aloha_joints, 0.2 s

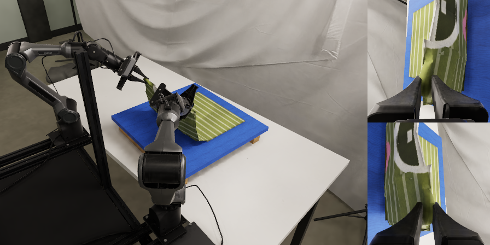R joints 51 52 -40 -24 29 -36, 236 -129 270, 71 43 -55, 65 -11 75, 12. L joints -22 57 -45 -14 31 83, 255 126 269, 66 -45 -60, -67 2 -75, 12. Camera -402 -759 866, 57 57 -60, 71 -70 1
[-0.382, 0.991, -0.790, -0.246, 0.534, 1.441, 0.12, 0.895, 0.901, -0.689, -0.417, 0.504, -0.636, 0.12]

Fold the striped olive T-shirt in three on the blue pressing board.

[-0.421, 0.964, -0.729, -0.198, 0.520, 1.373, 0.00, 0.953, 0.875, -0.626, -0.493, 0.513, -0.518, 0.00]
